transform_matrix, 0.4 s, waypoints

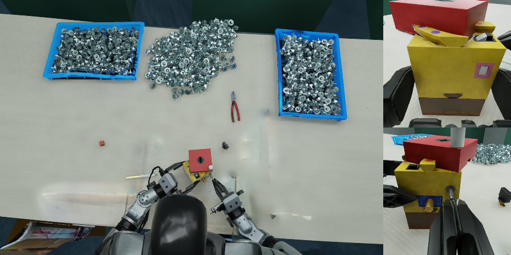R 213 -83 74, 80 59 -7, 59 -81 0, 0. L 239 1 63, 58 -81 -8, -81 -59 0, 72. Camera 42 -8 1158, 31 1 -95, 7 -100 1
right matrix: 0.053 0.591 0.805 0.213 0.041 -0.807 0.590 -0.083 0.998 0.002 -0.067 0.074; gripper: 0.000
left matrix: 0.047 -0.810 0.585 0.239 -0.067 -0.586 -0.807 0.001 0.997 -0.001 -0.082 0.063; gripper: 0.072

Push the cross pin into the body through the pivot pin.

right matrix: 0.058 0.590 0.806 0.220 0.039 -0.808 0.588 -0.076 0.998 -0.003 -0.070 0.074
left matrix: 0.047 -0.810 0.585 0.239 -0.067 -0.587 -0.807 0.001 0.997 -0.001 -0.082 0.063; gripper: 0.031
